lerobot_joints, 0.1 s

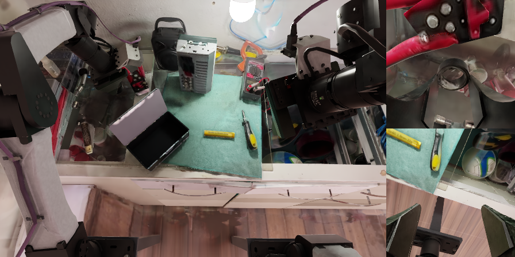R joints 2 73 67 -60 -7 -16, 258 -211 177, 38 13 -91, 33 -94 0, 87. L joints 5 137 113 -62 17 80, 468 253 19, 8 -29 -95, -97 -25 0, 42. Camera 59 -13 567, 43 2 -90, 1 -100 -2
{"right_j1.pos": 1.6, "right_j2.pos": 73.5, "right_j3.pos": 66.7, "right_j4.pos": -60.3, "right_j5.pos": -7.2, "right_j6.pos": -16.4, "right_grip.pos": 99, "left_j1.pos": 5.1, "left_j2.pos": 137.0, "left_j3.pos": 112.6, "left_j4.pos": -62.5, "left_j5.pos": 17.4, "left_j6.pos": 79.7, "left_grip.pos": 48}

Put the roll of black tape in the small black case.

{"right_j1.pos": 1.6, "right_j2.pos": 73.5, "right_j3.pos": 66.7, "right_j4.pos": -60.3, "right_j5.pos": -7.2, "right_j6.pos": -16.4, "right_grip.pos": 100, "left_j1.pos": 4.8, "left_j2.pos": 134.1, "left_j3.pos": 114.9, "left_j4.pos": -67.3, "left_j5.pos": 18.1, "left_j6.pos": 78.7, "left_grip.pos": 35}
